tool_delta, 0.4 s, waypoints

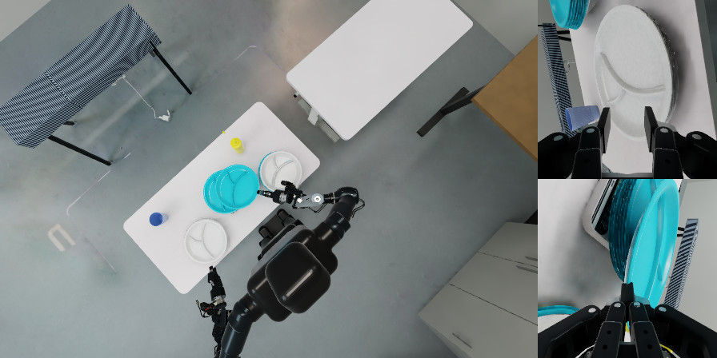R -58 1319 40, -81 55 19, -54 -83 12, 3. L -317 1329 -390, -35 57 74, 24 82 -52, 35. Camera 1461, 0 100 9, 100 0 0

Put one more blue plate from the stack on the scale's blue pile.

R530519566502508495497 L500500500500500500501
